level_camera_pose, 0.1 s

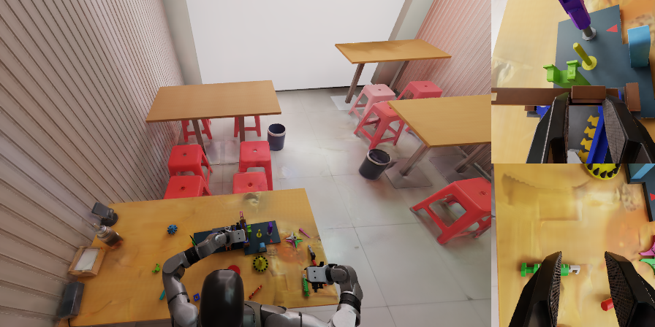R 220 953 236, -60 77 21, 2 -24 97, 31. L -40 964 413, 66 64 40, 16 41 -90, 23. Camera 1085, -2 74 67, 100 3 0
R555738309440577521502476597031 L490741353566564540516541410023

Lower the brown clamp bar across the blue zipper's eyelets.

R555738309440577521502476597032 L491742353564566540513542410011
